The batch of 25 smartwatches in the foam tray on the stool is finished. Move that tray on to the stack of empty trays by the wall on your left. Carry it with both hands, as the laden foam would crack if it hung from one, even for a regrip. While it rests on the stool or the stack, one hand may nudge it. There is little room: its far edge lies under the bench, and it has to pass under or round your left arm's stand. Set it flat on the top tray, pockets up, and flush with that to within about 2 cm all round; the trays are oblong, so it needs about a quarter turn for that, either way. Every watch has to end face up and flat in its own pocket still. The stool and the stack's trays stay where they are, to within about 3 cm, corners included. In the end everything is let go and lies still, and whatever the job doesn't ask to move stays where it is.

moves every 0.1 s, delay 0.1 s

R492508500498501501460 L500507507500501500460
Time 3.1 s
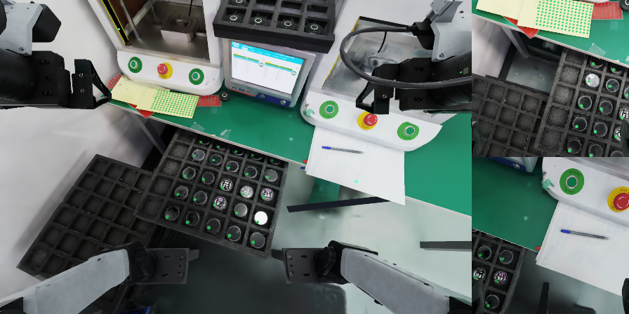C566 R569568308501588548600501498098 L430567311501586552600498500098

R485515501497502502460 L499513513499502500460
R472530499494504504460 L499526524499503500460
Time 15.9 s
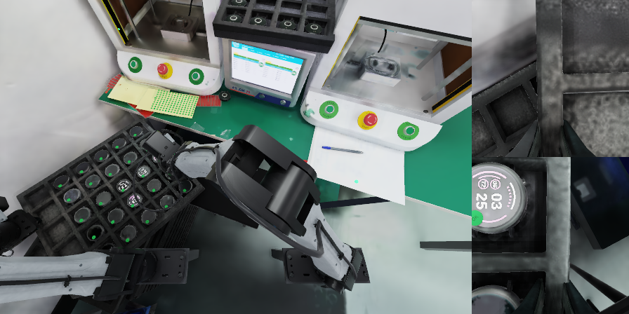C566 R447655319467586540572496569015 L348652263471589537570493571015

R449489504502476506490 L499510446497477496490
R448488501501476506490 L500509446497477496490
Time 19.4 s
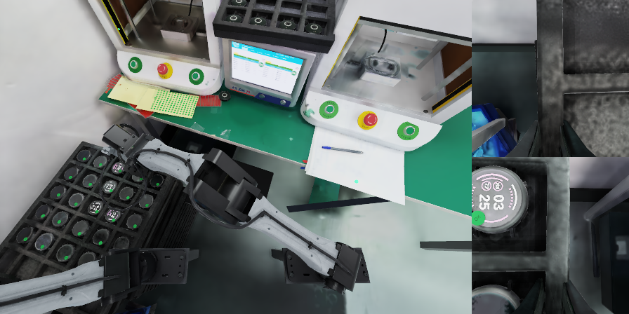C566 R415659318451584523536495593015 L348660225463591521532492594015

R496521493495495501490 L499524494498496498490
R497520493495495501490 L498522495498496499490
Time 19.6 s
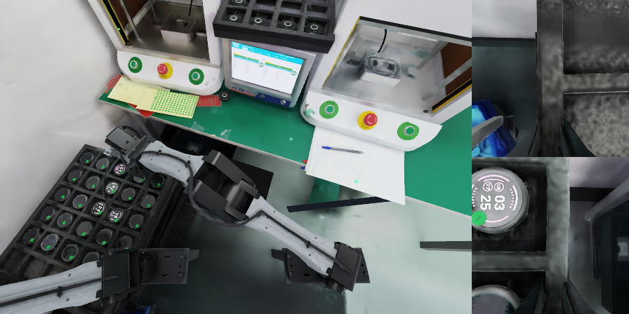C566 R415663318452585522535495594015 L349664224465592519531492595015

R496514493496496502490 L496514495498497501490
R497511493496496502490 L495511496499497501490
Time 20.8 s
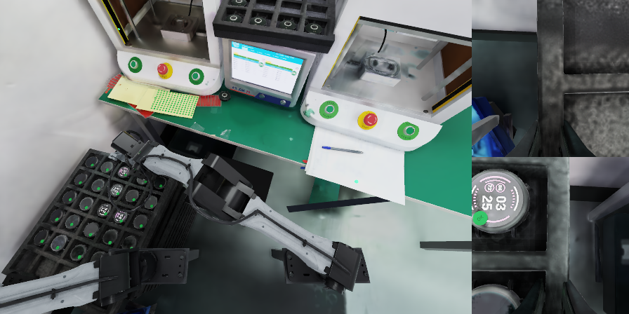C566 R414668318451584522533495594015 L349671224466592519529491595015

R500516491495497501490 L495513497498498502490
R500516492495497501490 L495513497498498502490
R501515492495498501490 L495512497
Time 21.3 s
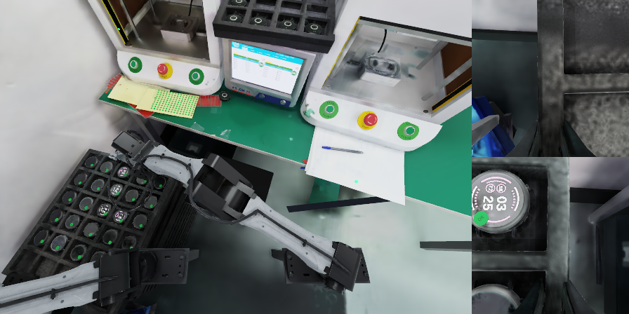C566 R413668319449584521533496594015 L349671224466592519529491595015

R503514491496499499490 L495512497
R504514491496499498490 L495512498
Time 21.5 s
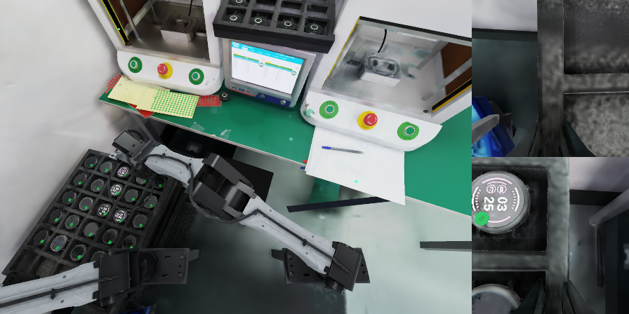C566 R413668319447583520532498595015 L349671224466592518528491596015

R506513493497500497490 L495512498
R507513494497500496490 L495512498
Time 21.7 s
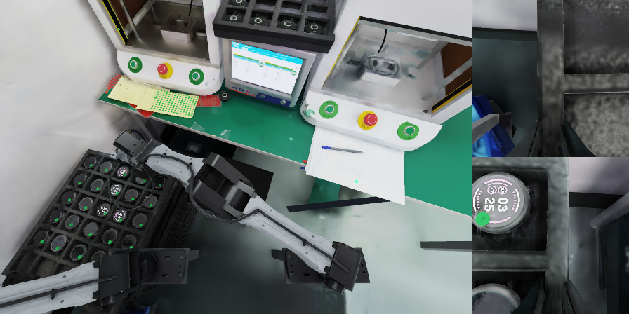C566 R412668319447582520532498595015 L349671224466592518528491596015

R508513494497501496490 L495511498
R508513494497501496490 L495511499
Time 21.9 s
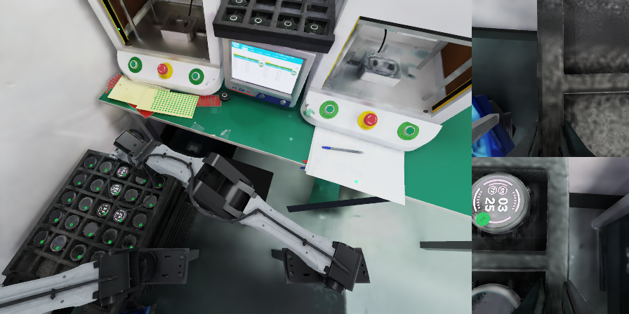C566 R412668319446582519532498595015 L349671224466592518528491596015

R508513494497501496490 L495511499
R504506497499500497514 L497507499499500501517
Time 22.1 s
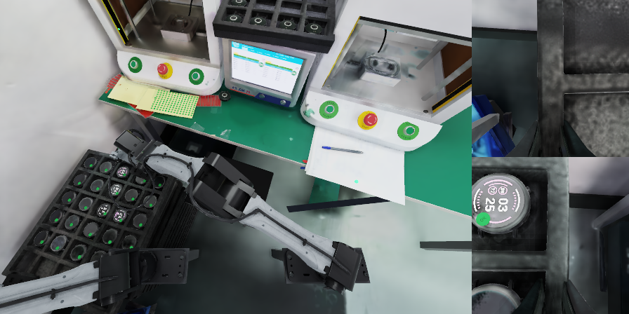C566 R412669319446582519532499595015 L349671224466592518528491596015

R500501500500500499511 L500502500500500500517
R500500500500501499509 L500501500500501500514
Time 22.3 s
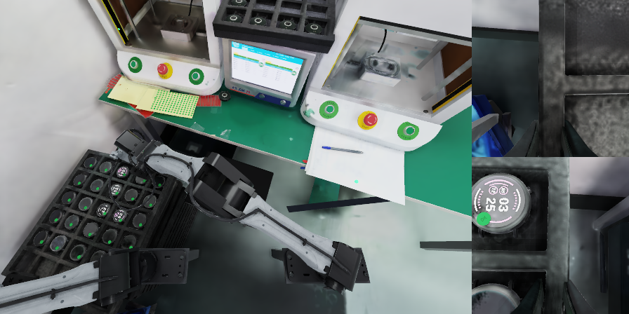C566 R412669319444581517528500596026 L347670222463591517523492597031

R501497501501504498500 L507503504500505497500
R502489502502506497500 L508495504499507497500
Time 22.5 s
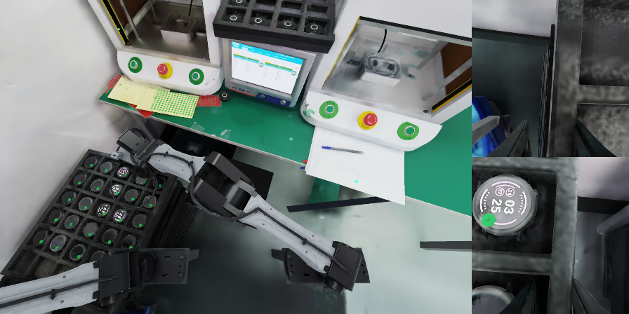C566 R412669319443581515526501596026 L347670223463591517521490597031

R502481502502506497500 L508488504498508497500
R505468501501507497500 L511474502498508497500
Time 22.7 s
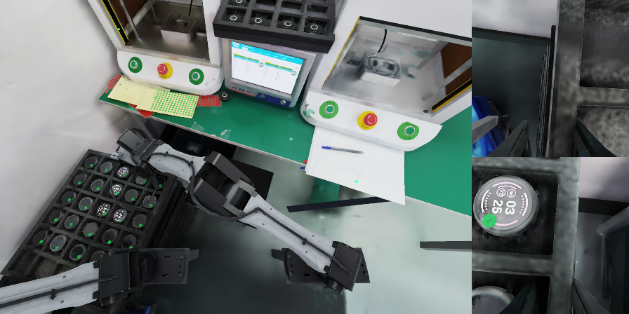C566 R412669319443581515526500597025 L347670223463591517520490597031

R507455500501507497500 L513462501498509497500
R512444499501507497500 L519458499498509497500
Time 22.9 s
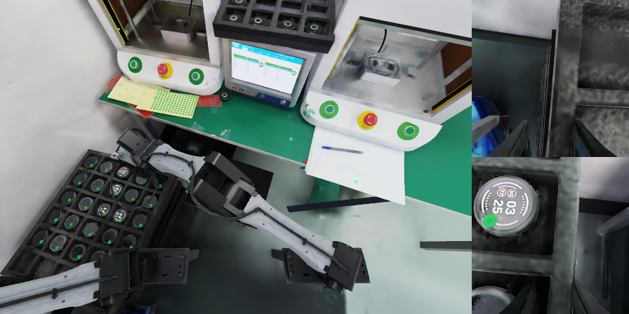C566 R412669318444581514525501597025 L345663221459590516520492598031

R514435499502507497500 L531466502499510493500
R514435501503508499500 L542484507500510489500
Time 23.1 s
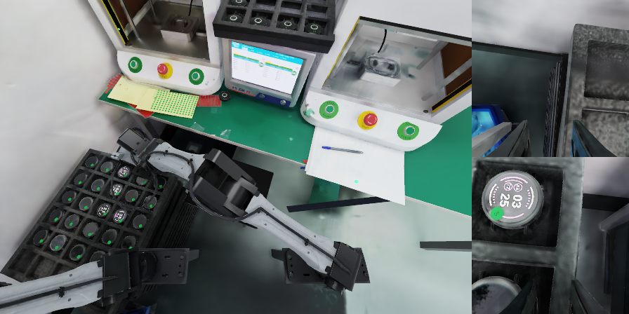C566 R415666316446583512525502597025 L343653218453587513518495598031

R511438503504508501500 L546497510501511486500
R506448508505508501500 L543508514501512486500
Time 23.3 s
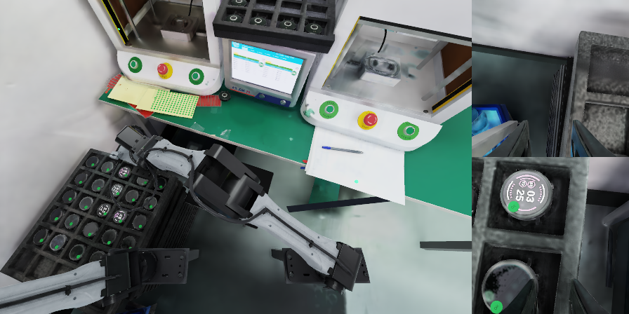C566 R417661314446584510524504597025 L344649217453587512517495598031

R501456513506509501500 L540514516501513486500
R499462515507509501500 L536515517501513487500
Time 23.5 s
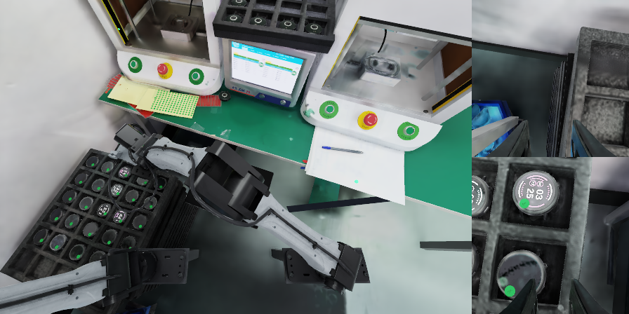C566 R418659313446583509524504597025 L346649217454588512517495598031

R499463515507509501500 L533514516501512488500
R499463515507509501500 L532513516501512488500
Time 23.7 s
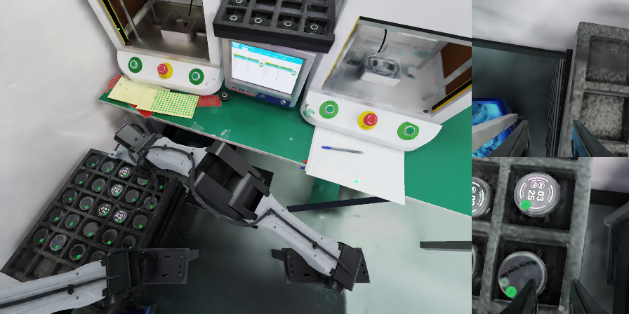C566 R418659313446583509523504597025 L347649217455589513518495598031

R499463515507510501500 L531513516501512489500
R500464515507509501500 L528511514501511490500
